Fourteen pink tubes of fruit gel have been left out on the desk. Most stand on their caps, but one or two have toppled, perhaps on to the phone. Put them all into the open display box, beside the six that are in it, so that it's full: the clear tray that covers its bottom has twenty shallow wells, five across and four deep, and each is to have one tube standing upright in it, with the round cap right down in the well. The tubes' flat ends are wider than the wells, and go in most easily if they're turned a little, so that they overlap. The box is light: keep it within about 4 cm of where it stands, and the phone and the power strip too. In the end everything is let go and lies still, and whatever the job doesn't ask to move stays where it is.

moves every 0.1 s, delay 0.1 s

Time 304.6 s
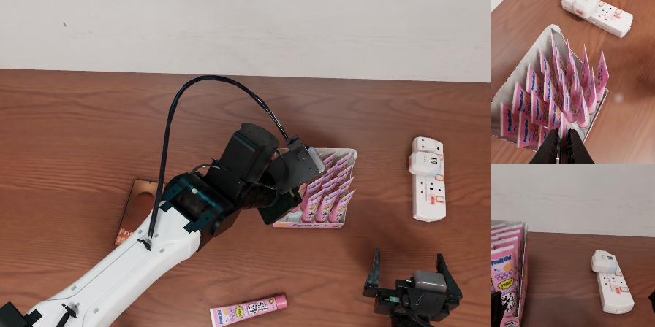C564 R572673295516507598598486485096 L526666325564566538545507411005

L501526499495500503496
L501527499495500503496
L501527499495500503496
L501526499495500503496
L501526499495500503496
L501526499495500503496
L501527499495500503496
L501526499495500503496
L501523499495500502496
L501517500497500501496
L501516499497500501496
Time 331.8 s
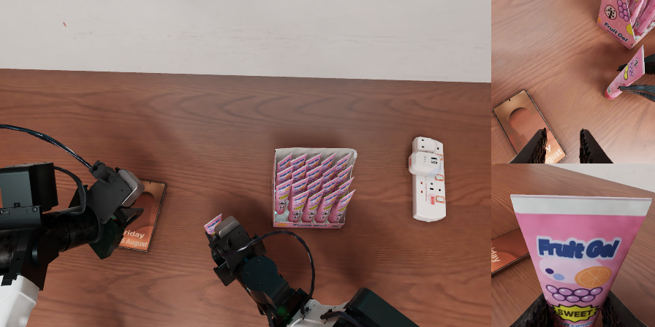C564 R487698315440529575577496563031 L457667314550571549570501428020

R501515500501501496490
R501515500501501496490
R502517499501501495490
R502516499501501495490
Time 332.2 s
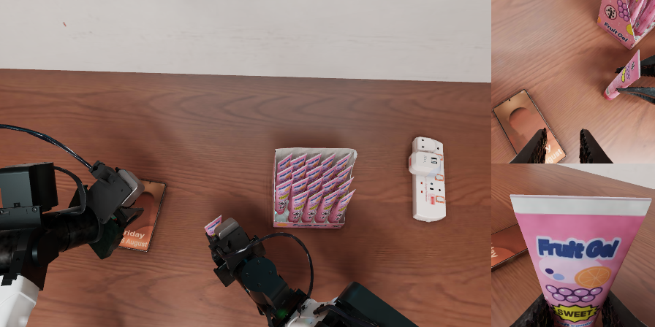C564 R487700315440529575577495563031 L457667314550571549570501428020

R502519499500501495490
R502521498500501495490
R500500500500500500490
R500500500500500500490
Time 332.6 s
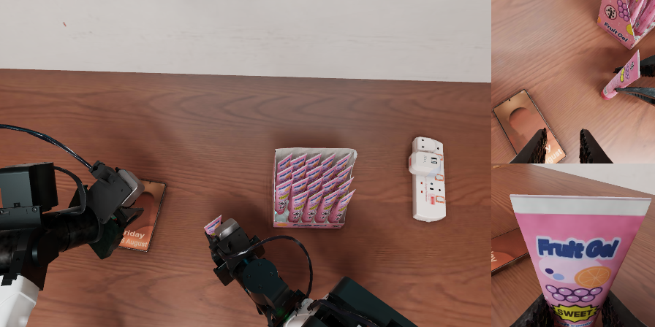C564 R486700315440525576577495563031 L457667314550571549570501428020

hold
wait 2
R499503499
R499505499
R500505499500500499535
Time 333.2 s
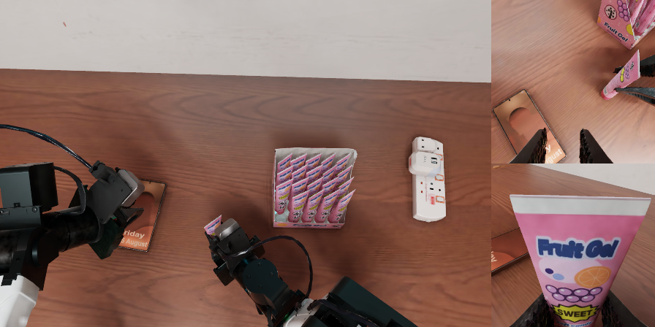C564 R486700315440525576577495563031 L457667314550571549570501428020

R500506499500500499535
R501508499499500498527
R501509499
R501509499
